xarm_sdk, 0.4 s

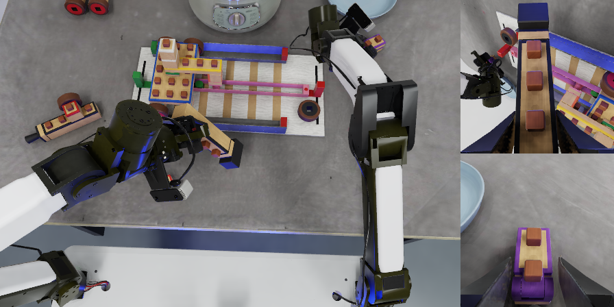R 588 -350 28, 42 -75 -50, -87 -50 2, 40. L 265 46 206, 57 -51 -65, 6 81 -58, 31. Camera -2 -28 795, 35 2 -94, 3 -100 -1
right.set_servo_cartesian([587.6, -350.3, 28.2, 178.2, -59.7, -58.8])
right.set_gripper_position(381)
left.set_servo_cartesian([265.4, 45.9, 206.1, -137.9, 29.4, -160.6])
left.set_gripper_position(303)

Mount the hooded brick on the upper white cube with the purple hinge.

right.set_servo_cartesian([600.6, -371.7, 16.0, 178.3, -60.1, -58.7])
left.set_servo_cartesian([265.3, 45.9, 206.0, -137.8, 29.4, -160.7])
left.set_gripper_position(0)
